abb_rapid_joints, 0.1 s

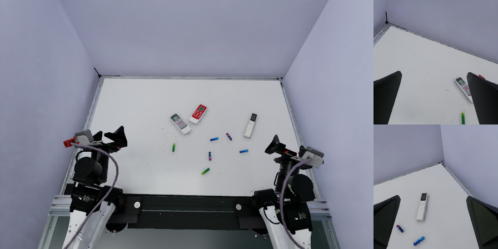R joints 9 1 30 -21 30 6, 177 -359 299, 93 -35 13, -33 -93 -17, 95. L joints -12 9 26 -13 -17 -20, 221 297 287, 99 9 8, 6 -93 35, 94. Camera -148 0 962, 51 1 -86, 2 -100 0
T_ROB_R: MoveAbsJ [9.4,1.0,30.2,-20.7,30.1,5.9], vmax, fine, tool0;
T_ROB_R: g_MoveTo 95.0;
T_ROB_L: MoveAbsJ [-12.3,8.6,26.4,-12.8,-17.0,-20.0], vmax, fine, tool0;
T_ROB_L: g_MoveTo 94.4;

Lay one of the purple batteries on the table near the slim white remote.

T_ROB_R: MoveAbsJ [8.5,2.0,30.3,-22.0,26.8,6.0], vmax, fine, tool0;
T_ROB_R: g_MoveTo 55.0;
T_ROB_L: MoveAbsJ [-15.2,9.8,26.9,-14.4,-21.3,-20.3], vmax, fine, tool0;
T_ROB_L: g_MoveTo 54.2;
